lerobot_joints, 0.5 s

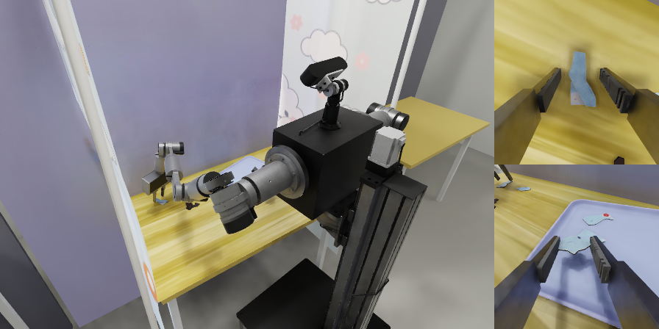R joints 92 -111 -92 -85 18 34 -44, 467 -50 40, 79 40 -47, 45 -89 -1, 33. L joints -139 -97 116 -45 -5 80 -41, 639 320 24, 26 8 -96, 29 -96 0, 43. Camera -445 691 940, 63 -53 -56, -65 -76 0
{"right_j1.pos": 92.4, "right_j2.pos": -110.8, "right_j3.pos": -91.9, "right_j4.pos": -85.1, "right_j5.pos": 17.7, "right_j6.pos": 34.4, "right_j7.pos": -44.0, "right_grip.pos": 36, "left_j1.pos": -139.2, "left_j2.pos": -96.5, "left_j3.pos": 116.2, "left_j4.pos": -45.1, "left_j5.pos": -5.2, "left_j6.pos": 80.4, "left_j7.pos": -40.7, "left_grip.pos": 46}

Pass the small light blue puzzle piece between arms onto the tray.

{"right_j1.pos": 92.6, "right_j2.pos": -110.4, "right_j3.pos": -92.1, "right_j4.pos": -84.2, "right_j5.pos": 18.3, "right_j6.pos": 33.8, "right_j7.pos": -44.2, "right_grip.pos": 25, "left_j1.pos": -138.8, "left_j2.pos": -96.2, "left_j3.pos": 116.3, "left_j4.pos": -45.6, "left_j5.pos": -5.1, "left_j6.pos": 80.1, "left_j7.pos": -40.8, "left_grip.pos": 35}
